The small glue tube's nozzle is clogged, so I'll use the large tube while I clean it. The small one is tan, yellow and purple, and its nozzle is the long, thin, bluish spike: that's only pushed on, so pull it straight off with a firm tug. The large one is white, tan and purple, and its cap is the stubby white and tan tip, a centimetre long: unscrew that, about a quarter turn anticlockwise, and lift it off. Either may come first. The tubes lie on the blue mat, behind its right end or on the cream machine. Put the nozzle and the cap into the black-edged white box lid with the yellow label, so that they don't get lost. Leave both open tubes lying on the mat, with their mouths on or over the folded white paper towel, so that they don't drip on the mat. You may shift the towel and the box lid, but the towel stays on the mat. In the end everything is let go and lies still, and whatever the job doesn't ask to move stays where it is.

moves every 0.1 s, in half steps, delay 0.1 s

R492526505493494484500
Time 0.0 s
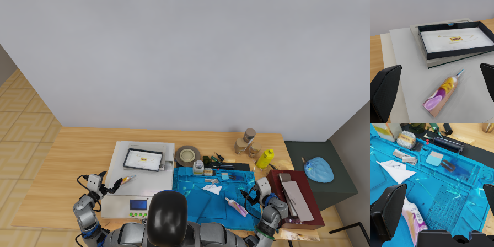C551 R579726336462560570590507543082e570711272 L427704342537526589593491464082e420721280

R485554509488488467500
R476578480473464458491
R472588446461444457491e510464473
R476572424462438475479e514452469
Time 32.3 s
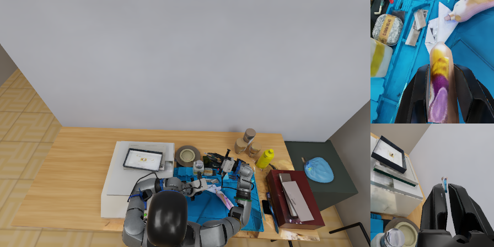C551 R530692365410490543539435566007e562714303 L529745342561571536531520407024e460710326

R530490528509512507495 L528534520513496491490
R515496513504506502495 L515512509508500495490
R504496506 L508502503
R496498500 L508496497
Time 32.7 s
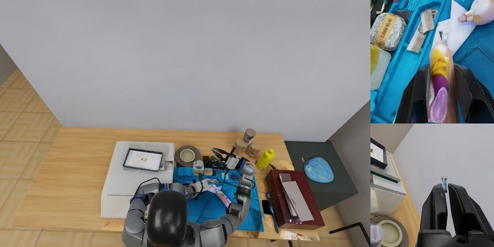C551 R535691368413485548545435561007e561713305 L532750345562567541534524409024e461714324

R494498500 L508494497
R494498500 L508494497
R494498500 L508494497
R496498498 L506494500
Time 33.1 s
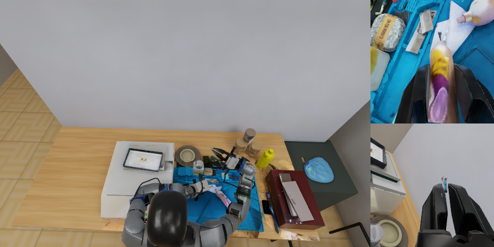C551 R534691368413485547545434561007e561713305 L532750345563566541534524409024e461714324

L504494500
L502496500
hold
hold
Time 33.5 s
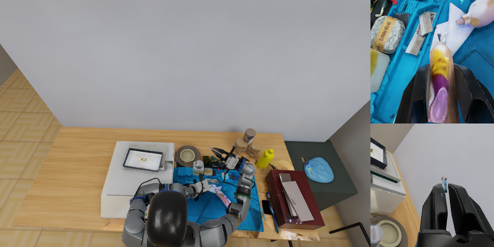C551 R534691368413485547544434561007e561713305 L532749345563566541534524409024e462713324

hold
Le497474512
Le497468514
L500506494
L494510498
L496502504
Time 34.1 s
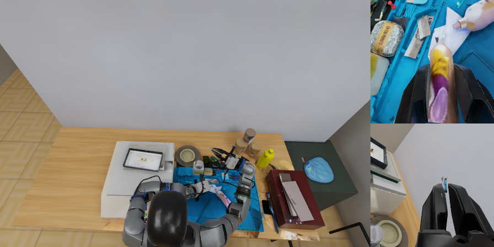C551 R534691368413485547544434561007e561713305 L533749344564566540533524409024e462711326

L498500506
L498498506
hold
hold
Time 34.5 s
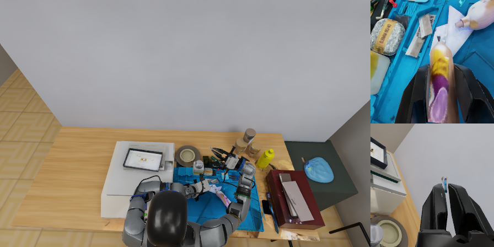C551 R534691368413485547544434561007e561713305 L533749344563566541533525409024e462711326

hold
L504510502
L510522505
L509526507
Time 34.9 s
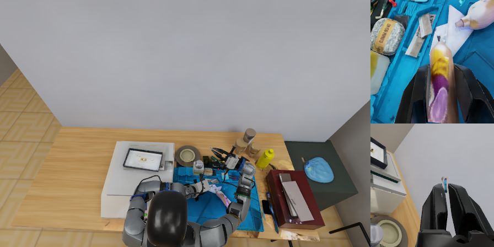C551 R534691368413485547544434561007e561713305 L533750345563566541534524409024e462711326

L508524503
L504516502500500500515
L504508500500500500515
L502504498500500500511
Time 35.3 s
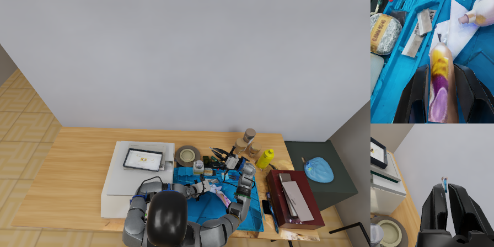C551 R534691368413485547544434561007e561713305 L534753346563566541534524409036e463712325

L502504496
L502502498
L502502498
hold
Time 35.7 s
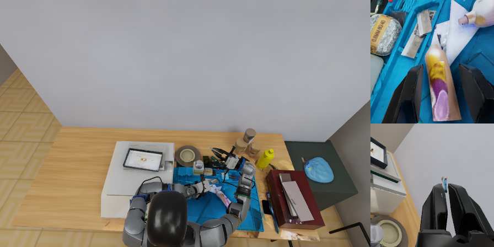C551 R534691368413485547544434561007e561713305 L534753346563566541534524409037e463712325

hold
hold
hold
R498500500 L487474491
R498500500500498502495 L473448484
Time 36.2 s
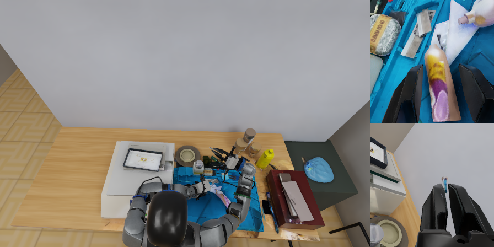C551 R534691368413485547544434561007e560713305 L534753346563566542534526410037e461711326

R471508490488484507495 L450410480479502493500
R447514482477470512495 L433388483463502489500
R410520477470460506495 L413382488452500477500
R388526476468456498495 L408386483452498469500
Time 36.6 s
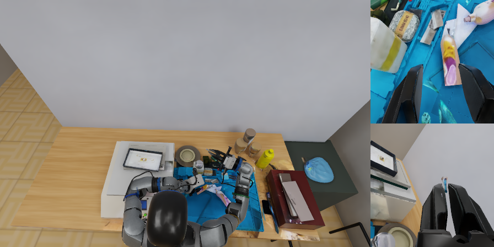C551 R526693366408486536538443573007e559714307 L521736345565569532537508408037e449704326

R366528480471460484495 L401396489459492459500
R356532485474466474495e481484536 L401402487464492450500
R351538493479474459495e473472544 L397410494474490442500
R351544497480480451495 L398410498483490437500
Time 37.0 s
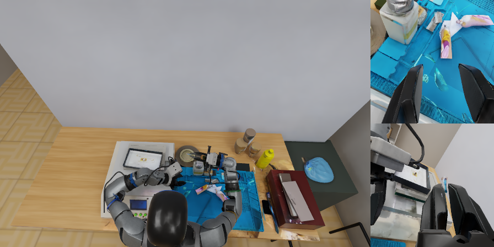C551 R498698362401506513509453588007e553711314 L497721345581554523544471415037e426699312

R354546503482488445495 L394412504493490432500
R358550506484496441495 L392412510501490430500e444488390
R369554514487502439495 L385412513507494425500e465490408
R377560519489508437495 L373404517512494421500
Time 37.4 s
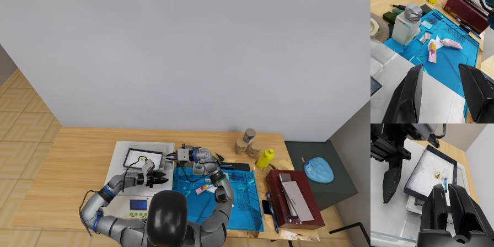C551 R475703361407536505489459591007e543703323 L480712344594523525534449421037e415698297

R411558523492512446495 L379408517513498431500
R439556523493514458495 L391414514510500441500
R473542520496512476495 L419436510505502460500
R487526515501508488495 L440458506498502472500e503516508
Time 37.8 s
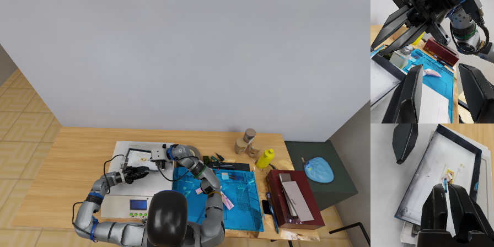C551 R462713363420560507484468593007e530696328 L460698347596485526513443419037e414699292

R497510510504504496495 L468476502497502486500e502514506
R496500504 L484486501
R496498502 L492490501
R496496502 L496492500
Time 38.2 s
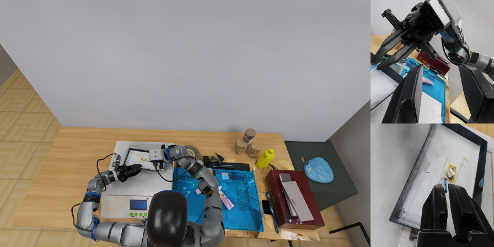C551 R462714363421561507484468593007e529695328 L458697347595482525510441420037e414700292

R496496502 L496492502
R496494502 L496492502
R498494502 L498494500
R498494502 L498496500
